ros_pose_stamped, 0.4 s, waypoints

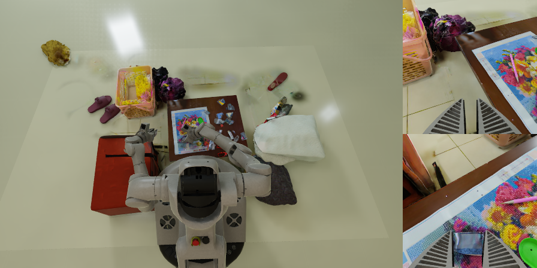R 530 110 26, 25 45 -86, 86 -51 -1, 45. L 553 312 133, 66 -22 -72, -32 -95 1, 17. Camera -189 -2 1484, 46 -1 -89, -4 -100 0
right_pose: {position: {x: 0.5305, y: 0.1101, z: 0.0264}, orientation: {x: -0.838, y: -0.477, z: -0.228, w: 0.136}}
right_gripper: {position: 0.0453}
left_pose: {position: {x: 0.5533, y: 0.3118, z: 0.1327}, orientation: {x: 0.915, y: -0.148, z: 0.369, w: 0.063}}
left_gripper: {position: 0.0173}

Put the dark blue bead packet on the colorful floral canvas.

right_pose: {position: {x: 0.5325, y: 0.1096, z: 0.0255}, orientation: {x: -0.837, y: -0.478, z: -0.230, w: 0.134}}
right_gripper: {position: 0.0586}
left_pose: {position: {x: 0.5532, y: 0.3116, z: 0.1327}, orientation: {x: 0.915, y: -0.149, z: 0.370, w: 0.063}}
left_gripper: {position: 0.0181}
